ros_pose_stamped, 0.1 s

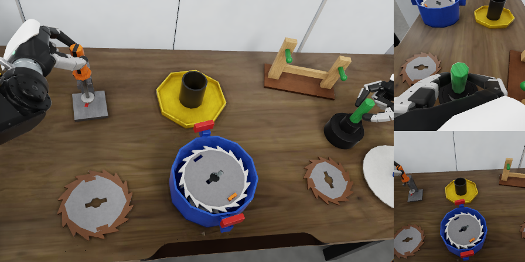R 474 -385 116, -6 81 -58, 100 6 -1, 24, tips -5 120 182, -4 162 178, -14 122 115, -33 124 111, -52 127 109. L 595 268 201, 39 -72 -57, 90 43 7, 24, tips 9 121 179, 7 164 176, 17 124 114, 36 124 110, 55 128 108. Camera 84 181 724, 50 -20 -84, -16 -98 14
right_pose: {position: {x: 0.4742, y: -0.3853, z: 0.1160}, orientation: {x: -0.609, y: -0.646, z: -0.311, w: 0.338}}
right_gripper: {position: 0.0236}
right_thumb: {thumb_x: -0.0053, thumb_y: 0.1202, thumb_z: 0.1820}
right_index: {index_x: -0.0045, index_y: 0.1624, index_z: 0.1776}
right_middle: {middle_x: -0.0141, middle_y: 0.1221, middle_z: 0.1147}
right_ring: {ring_x: -0.0333, ring_y: 0.1239, ring_z: 0.1111}
right_little: {little_x: -0.0521, little_y: 0.1273, little_z: 0.1087}
left_pose: {position: {x: 0.5951, y: 0.2679, z: 0.2008}, orientation: {x: 0.487, y: 0.742, z: -0.219, w: 0.406}}
left_gripper: {position: 0.0236}
left_thumb: {thumb_x: 0.0093, thumb_y: 0.1214, thumb_z: 0.1791}
left_index: {index_x: 0.0075, index_y: 0.1639, index_z: 0.1757}
left_middle: {middle_x: 0.0172, middle_y: 0.1237, middle_z: 0.1144}
left_ring: {ring_x: 0.0356, ring_y: 0.1241, ring_z: 0.1102}
left_little: {little_x: 0.0550, little_y: 0.1279, little_z: 0.1080}

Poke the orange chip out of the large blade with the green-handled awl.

right_pose: {position: {x: 0.4735, y: -0.3863, z: 0.1170}, orientation: {x: -0.608, y: -0.644, z: -0.316, w: 0.340}}
right_gripper: {position: 0.0005}
left_pose: {position: {x: 0.5758, y: 0.2658, z: 0.2144}, orientation: {x: 0.485, y: 0.742, z: -0.219, w: 0.408}}
left_gripper: {position: 0.0000}
left_index: {index_x: 0.0075, index_y: 0.1641, index_z: 0.1758}
